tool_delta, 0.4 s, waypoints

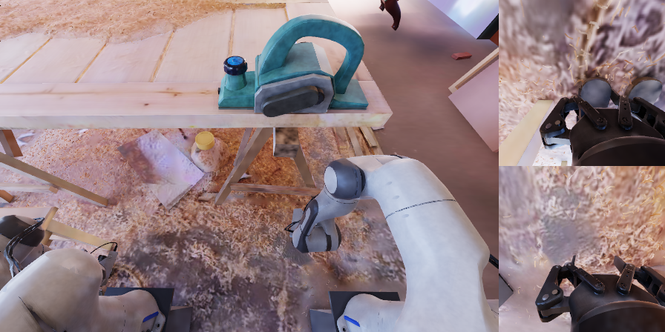R 292 1097 283, 0 100 -1, 28 1 96, 87. L -741 1140 103, -13 99 2, -6 1 -100, 67. Camera 1151, -1 84 55, 100 1 0

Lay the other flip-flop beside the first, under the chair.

R500500500500500500501 L510501486500501503520
